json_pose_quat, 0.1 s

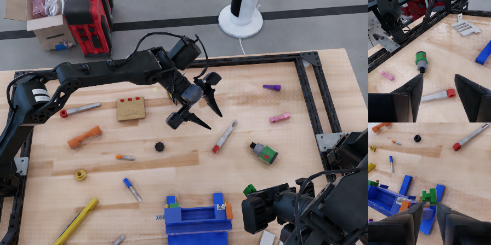R -116 -169 192, 43 49 -76, 31 -87 -39, 18. L 103 -107 135, -58 -67 -47, -66 72 -21, 40. Camera -271 -10 904, 44 -3 -90, -8 -100 -1
{"right": {"position": [-0.116, -0.169, 0.192], "rotation": [0.236, -0.932, -0.102, -0.255], "gripper": 0.018}, "left": {"position": [0.103, -0.107, 0.135], "rotation": [0.437, 0.261, -0.818, 0.268], "gripper": 0.040}}

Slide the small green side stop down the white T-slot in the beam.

{"right": {"position": [-0.100, -0.118, 0.233], "rotation": [0.340, -0.917, -0.028, -0.208], "gripper": 0.000}, "left": {"position": [0.118, -0.094, 0.177], "rotation": [0.417, 0.166, -0.805, 0.388], "gripper": 0.039}}
